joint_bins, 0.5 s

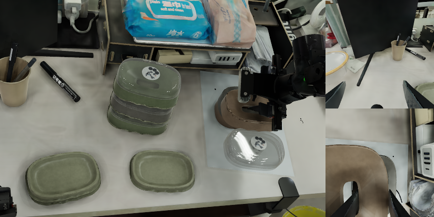R joints -2 103 75 -32 -14 -82, 443 -271 93, 45 23 -86, 89 -15 42, 41. L joints 1 2 1 -5 -6 2, 244 328 142, 98 12 -13, 12 -99 -4, 88. Camera -105 192 772, 59 -27 -76, -17 -96 21

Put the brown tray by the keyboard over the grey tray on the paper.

125 133 132 128 127 125 77 128 128 128 128 128 128 255
